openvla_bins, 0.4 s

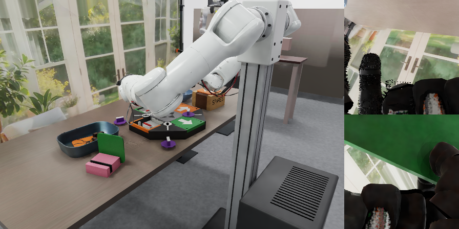R 11 -211 1285, -53 33 -78, 73 64 -22, 2, tips 3 -147 187, 8 -142 176, 0 -131 118, 8 -123 102, 20 -127 101. L -143 -131 1234, 60 23 76, -69 -32 64, 22, tips -27 145 189, -12 163 182, -19 132 96, -3 134 89, 8 132 78. Camera 550, 0 -92 -38

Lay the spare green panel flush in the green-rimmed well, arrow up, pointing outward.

105 129 118 70 138 138 0 128 128 128 128 128 128 128 128 128 128 128 128 128 128 128 129 118 109 171 144 93 68 128 128 128 128 128 128 128 128 128 128 128 128 128 128 128
